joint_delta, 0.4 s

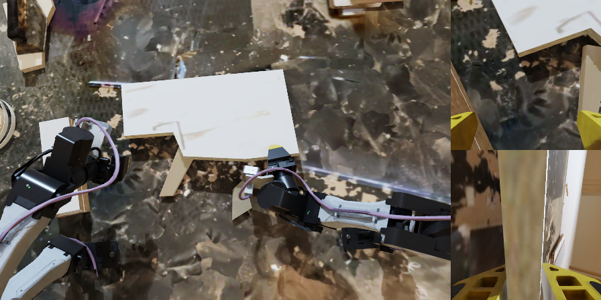R joints 71 95 33 18 53 -50, 235 -130 82, 90 14 -42, 42 4 91, 21. L joints -28 64 57 -56 -2 -10, 233 281 189, 42 -18 -89, -31 -95 5, 78. Camera 51 10 1073, 20 -1 -98, -7 -100 0

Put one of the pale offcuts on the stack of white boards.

R417401651187355500479 L419510443593476451499
